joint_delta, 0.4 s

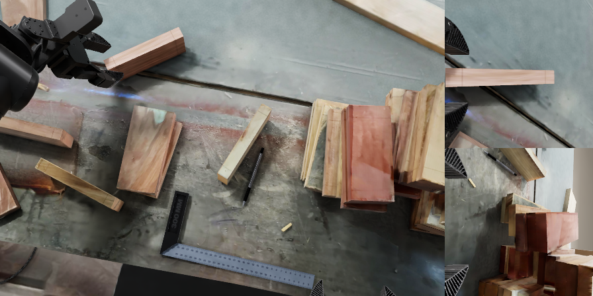R joints 72 -23 -6 -140 -17 8 -7, 214 -253 148, 81 11 -58, 14 -99 0, 105. L joints -34 42 -35 -75 6 40 -51, 543 298 86, 31 -39 -87, -79 -62 0, 63. Camera 200 -21 1064, 21 5 -98, 22 -98 0

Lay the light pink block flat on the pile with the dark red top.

L497480493540491474510499
